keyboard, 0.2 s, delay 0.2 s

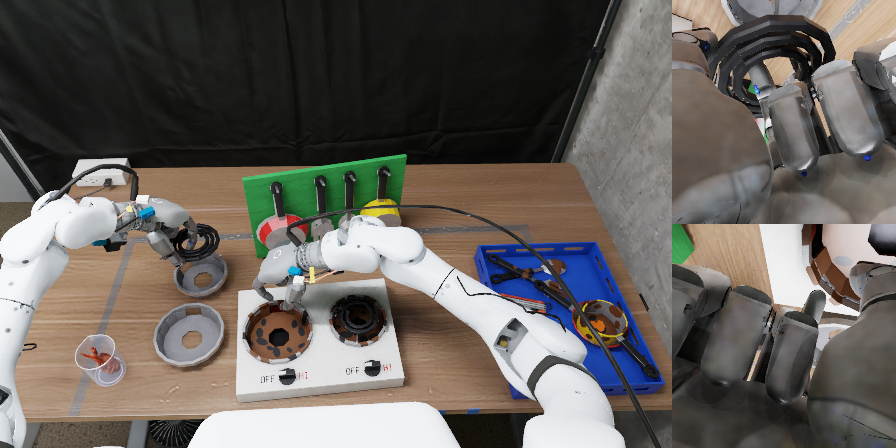R -122 907 578, 0 100 1, 77 1 -63, 23, tips -61 -147 231, -58 -178 232, -30 -144 134, -9 -147 130, 10 -154 122. L -315 838 647, 1 99 -12, 16 12 98, 27, tips -61 150 223, -60 188 225, -30 153 127, -9 155 123, 10 161 115. Camera 1013, 0 75 66, 100 0 0

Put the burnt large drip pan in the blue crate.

R> a19 f15 w2 e1 L> x27
